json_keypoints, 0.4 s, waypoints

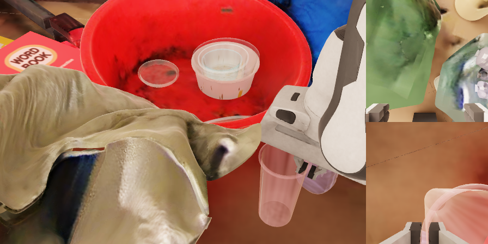R 264 -600 151, 8 0 -100, 99 6 8, 7. L 337 454 464, 4 -2 -100, 2 -100 3, 78. Camera 153 -4 781, 38 -63 -68, -85 -53 1
{"right": {"points": [254.6, -600.5, 270.5, 250.8, -601.1, 149.8, 277.5, -599.4, 151.9]}, "left": {"points": [331.9, 457.4, 583.6, 337.9, 405.6, 465.0, 336.0, 503.1, 462.4]}}

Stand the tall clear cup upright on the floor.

{"right": {"points": [254.5, -600.4, 270.3, 239.4, -601.6, 148.7, 288.9, -598.6, 152.6]}, "left": {"points": [331.9, 457.4, 583.6, 338.0, 405.4, 465.0, 336.0, 503.4, 462.5]}}
